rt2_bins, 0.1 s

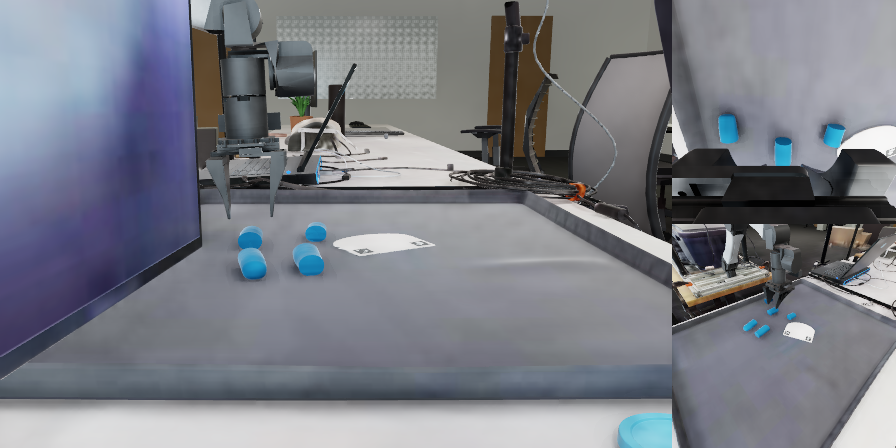R 458 -16 54, 4 -1 -100, 100 8 4, 52. Camera 572 -838 193, 0 98 -19, 100 0 0

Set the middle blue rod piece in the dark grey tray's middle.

0 127 128 125 128 128 128 75
